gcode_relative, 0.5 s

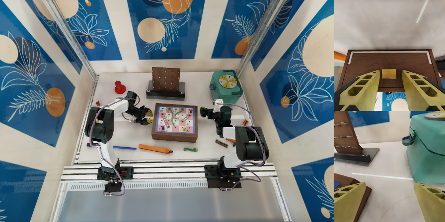R 381 -273 90, 89 20 -42, 16 -98 -13, 93. L 317 109 65, -7 -72 -69, 99 -10 0, 43. Camera -146 7 973, 50 0 -87, -2 -100 -1

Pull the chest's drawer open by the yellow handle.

T2 G91 G1 X0.0 Y0.3 Z-0.3 A0.0 B0.0 C0.0 S43.9
